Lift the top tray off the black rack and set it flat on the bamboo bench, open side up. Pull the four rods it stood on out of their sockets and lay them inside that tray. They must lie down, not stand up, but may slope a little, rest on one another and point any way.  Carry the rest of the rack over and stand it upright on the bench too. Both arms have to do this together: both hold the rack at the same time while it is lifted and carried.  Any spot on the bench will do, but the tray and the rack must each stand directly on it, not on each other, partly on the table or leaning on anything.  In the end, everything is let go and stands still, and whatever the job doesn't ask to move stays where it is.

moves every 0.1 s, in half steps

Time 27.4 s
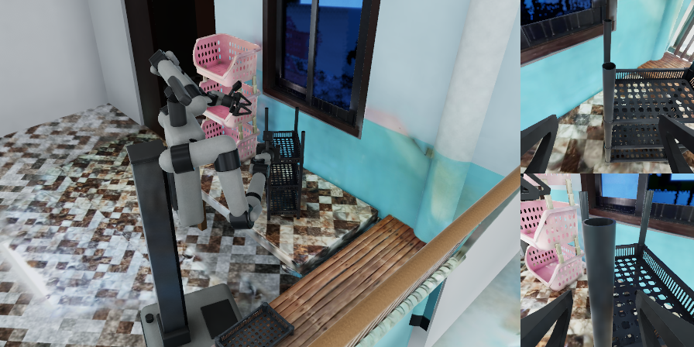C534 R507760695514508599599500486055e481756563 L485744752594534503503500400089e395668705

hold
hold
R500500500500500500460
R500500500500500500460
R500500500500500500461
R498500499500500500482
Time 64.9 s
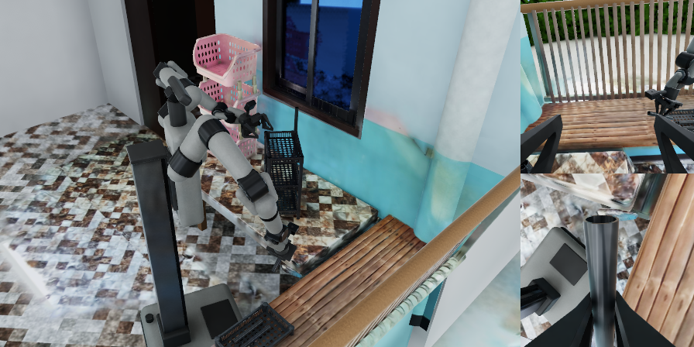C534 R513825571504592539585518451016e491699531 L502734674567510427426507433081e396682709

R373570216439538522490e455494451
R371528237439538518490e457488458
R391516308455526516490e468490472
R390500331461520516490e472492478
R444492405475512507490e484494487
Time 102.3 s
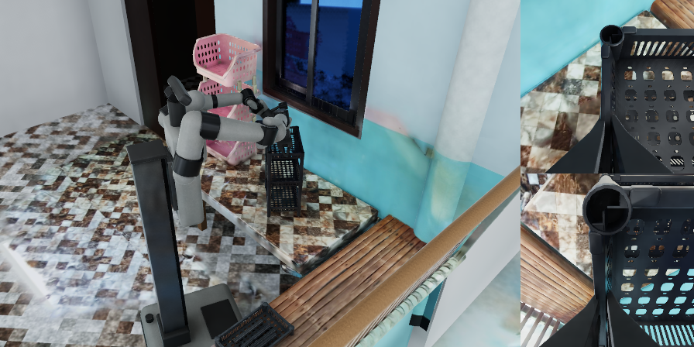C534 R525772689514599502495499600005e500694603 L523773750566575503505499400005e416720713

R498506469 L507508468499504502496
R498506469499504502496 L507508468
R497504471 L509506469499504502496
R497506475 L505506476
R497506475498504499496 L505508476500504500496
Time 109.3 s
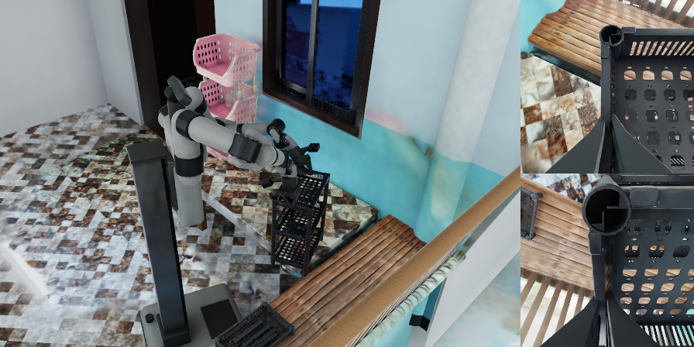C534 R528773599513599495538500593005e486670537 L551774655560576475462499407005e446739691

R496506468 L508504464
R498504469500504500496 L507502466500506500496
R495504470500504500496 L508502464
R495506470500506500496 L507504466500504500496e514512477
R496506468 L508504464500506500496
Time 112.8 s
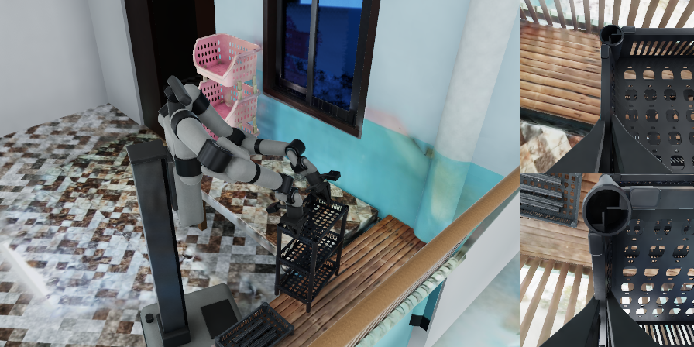C534 R530773556511599492557500582005e466667522 L565775606553576462444498417005e469734662

R495506470 L507500462500506500496
R496506468 L506500459501506498496
R497504471500506500496 L507500462499506497496
R494506472 L507500462499506497496
R495506470500504500496 L504500463500508500496
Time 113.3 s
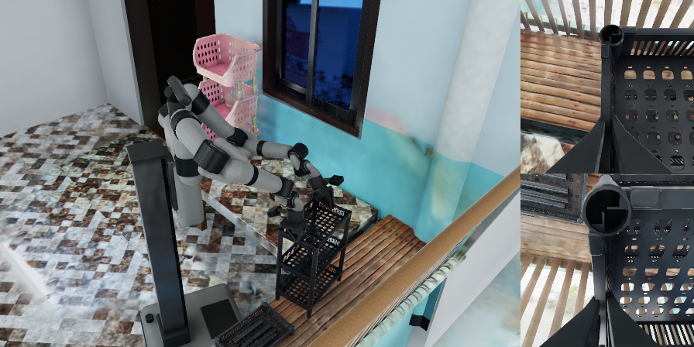C534 R530773550511599491560500580005e464667521 L567775599552576461441498419005e472732657

R495506470502506501496 L505500461500508500496
R496506472 L506500466501506498496
R495504474 L503500467
R497504477500504500496 L502500468499506497496
R496506479 L503502471
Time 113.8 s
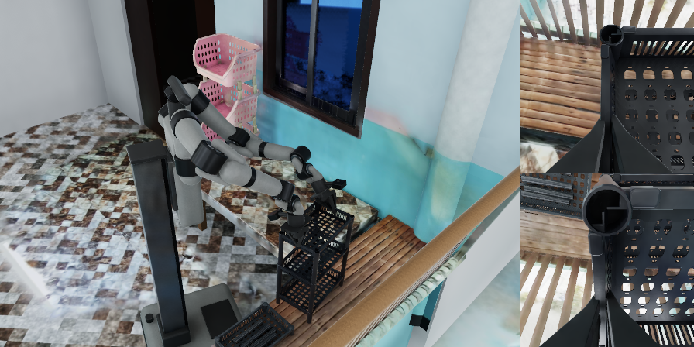C534 R530773545511599491561500579005e462667520 L569775592551576459439498421005e474729653

R497506481 L504502474
R496504483502504501496 L502500475
R493506484 L501500477500506500496
R495504485 L501500477
R496504488 L501500481
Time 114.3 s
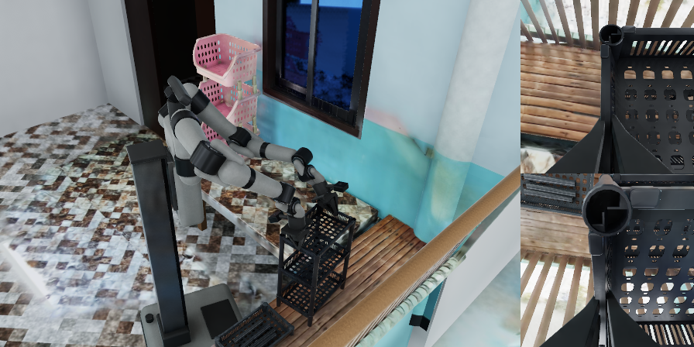C534 R530773541511599491563500578005e462667520 L569775589550576459438498422005e475727650

R495508491 L499504487
R495512496 L500508489
R497516497 L499512491
R497516497 L497512492
R495516496 L497512492
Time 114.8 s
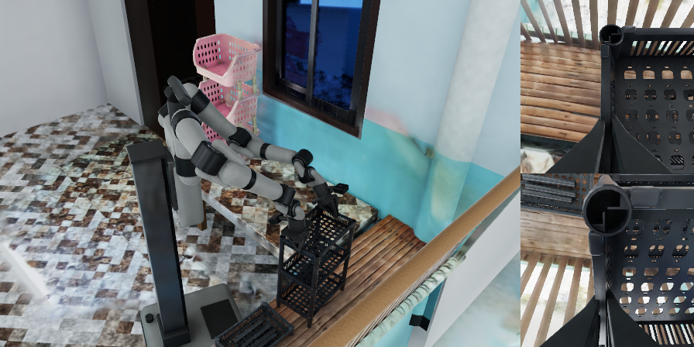C534 R530775541511599491563500578005e462667520 L570776588549577459437498422005e475727649

R495518496 L498512490
R496518494 L500512489
R494518493 L498514490
R493516495 L497514492
R493516497 L498512490
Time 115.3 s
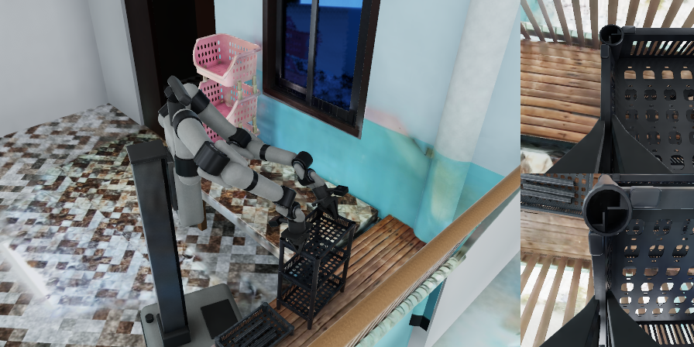C534 R531777541511599491563500578005e464668521 L570779588550576459438498422005e475727649

R493514495 L498508490
R493510495 L498506490
R493508495 L498504490
R493508495 L497504492
R493508495 L497504492
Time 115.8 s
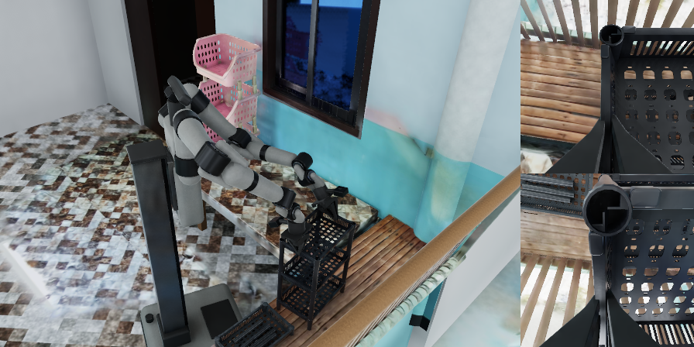C534 R530778541511599491563500578005e464668521 L570780588549576459437498422005e475727648

R495506496 L497504492
R497504497 L499500493
L500500496
hold
hold
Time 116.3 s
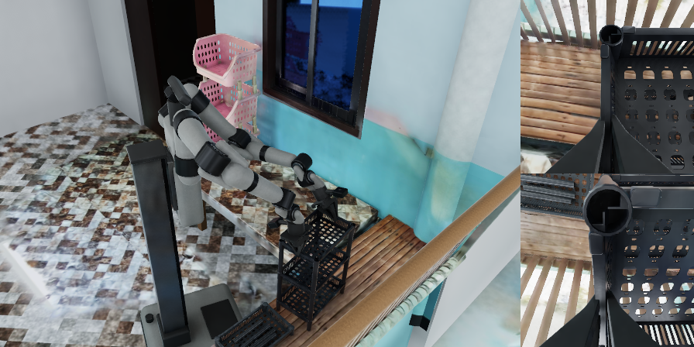C534 R530779540511599491563500578005e464668521 L569780588550576458437498422005e475728648

hold
hold
R500500500500502500540 L501498498500500500540
R500500500500502500540 L501498498500500500540
R500500500500500500534 L498500499500500500534
R502498501501500498513 L497504503500500500514
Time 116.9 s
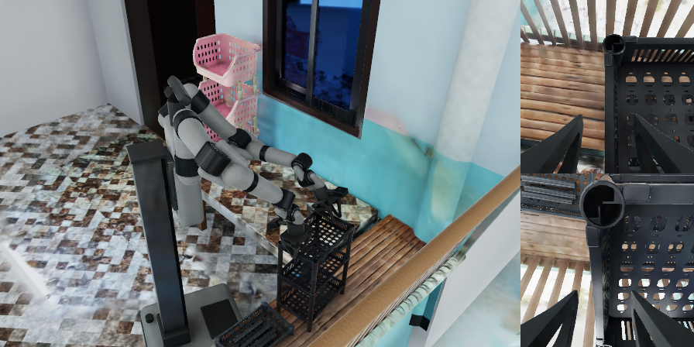C534 R530779540511599491563500578046e464668521 L570779587550575458437499423045e475728648

L497504501
L498502499
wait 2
R502488501 L498490499
R500476500 L500476500
R499468502 L500470500
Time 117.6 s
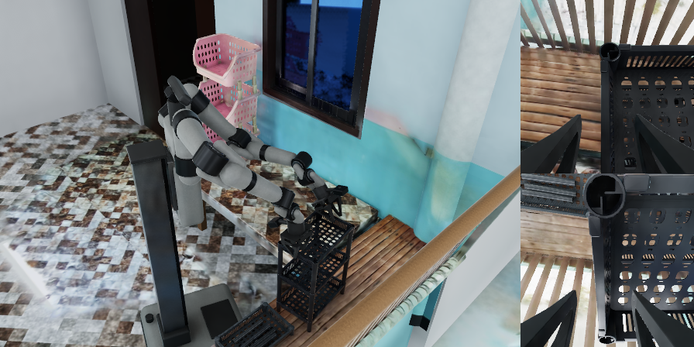C534 R530777539512599491564500577047e463668520 L570776586550575457436499423047e475727648

R500466506 L500470504
R500466506 L500472506
R502466505 L500472506
R504464506 L500472504
R504464506 L502470505
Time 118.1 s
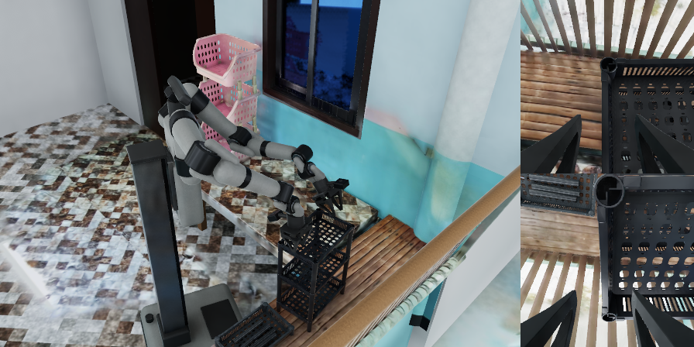C534 R529769539511599491564500577047e458666519 L570769586550575457436499423047e476726649

R503474508 L500480504
R502486505 L500492504
R500494506 L498502504
R500496506 L498502506
R500496506 L498502506
R500496504 L498502504
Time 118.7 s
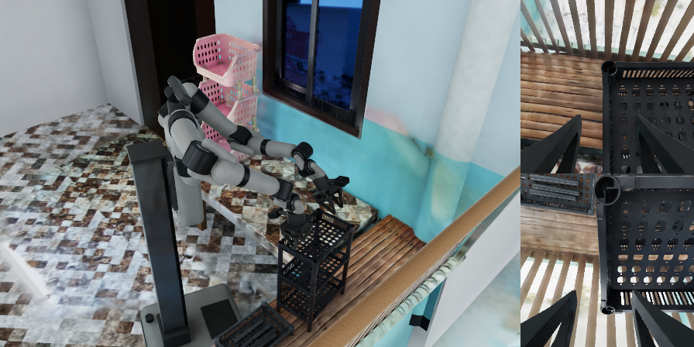C534 R529767540511599491564500577047e456666519 L570767586551575457436499423047e476725649

R501496503
R501496503
hold
hold
hold
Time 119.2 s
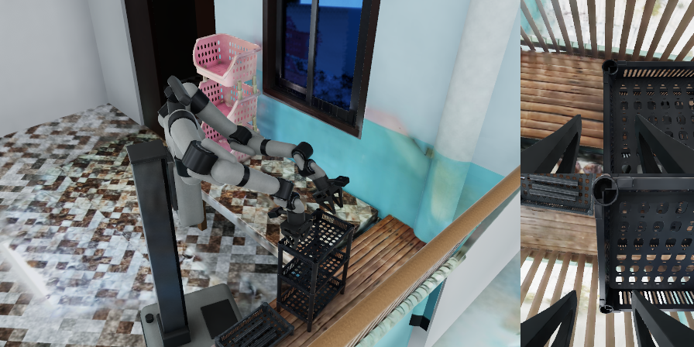C534 R530767540511599491563500577047e456666519 L570767586551575457436499423047e476725649

hold
hold
hold
hold
hold
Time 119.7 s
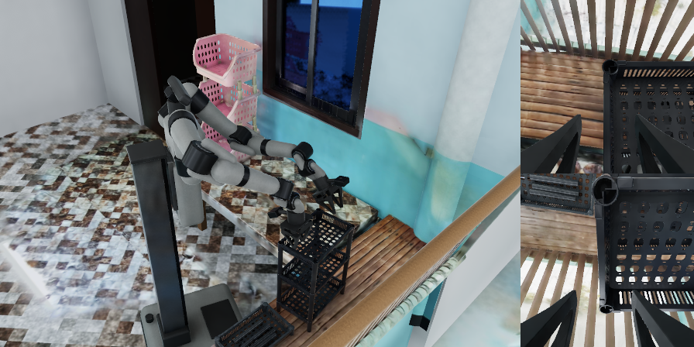C534 R530767540511599491563500577047e456666519 L570767586551575457436499423047e476725649

hold
hold
hold
hold
hold
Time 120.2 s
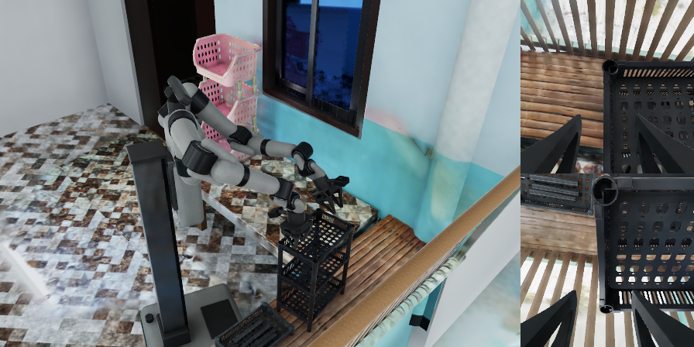C534 R530767540511599491563500577047e456666519 L570767586551575457436499423047e476725649

done
